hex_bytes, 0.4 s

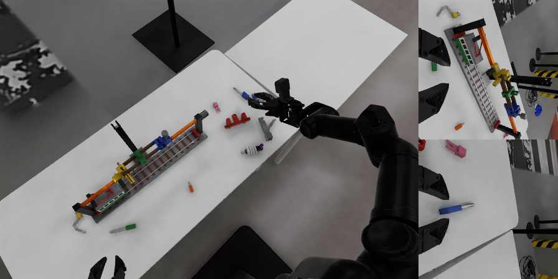R 198 995 625, -53 53 66, 82 13 56, 30. L -272 784 -34, -10 56 82, 99 0 12, 25. Camera 1053, 0 92 39, 100 0 0

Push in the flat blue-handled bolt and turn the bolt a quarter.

7EA7E98447B682E780A337FE7FC802800800800B15
